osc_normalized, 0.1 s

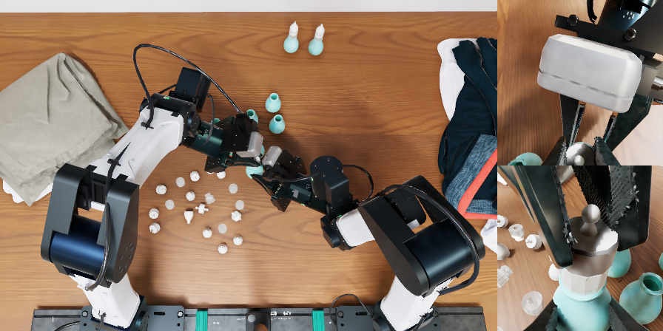R 306 5 69, 47 80 -36, 86 -51 -2, 27. L 310 11 132, -14 -81 -57, -98 18 -1, 19. Camera 24 30 908, 33 -1 -94, 0 -100 1

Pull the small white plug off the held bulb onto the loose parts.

[-0.002, 0.000, -0.001, 0.001, 0.001, 0.005, 0.66, 0.002, 0.004, 0.040, 0.005, 0.005, 0.000, 0.81]
